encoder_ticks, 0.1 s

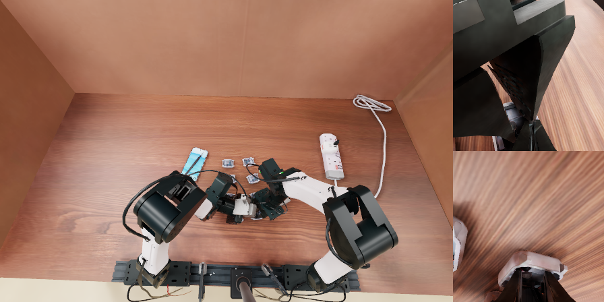R joints 28 103 50 -42 -21 84, 204 -80 20, -21 29 -93, -84 -54 2, 15. L joints -37 114 33 31 53 44, 195 -58 22, -16 -88 -46, -98 18 -1, 0. Camera 4 48 859, 48 0 -88, 3 -100 2
2365,3215,2618,1576,1810,2999,15,1629,3349,2426,2404,2651,2553,0

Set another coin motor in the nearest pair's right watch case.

2363,3161,2617,1577,1810,2991,21,1627,3351,2421,2393,2641,2550,0
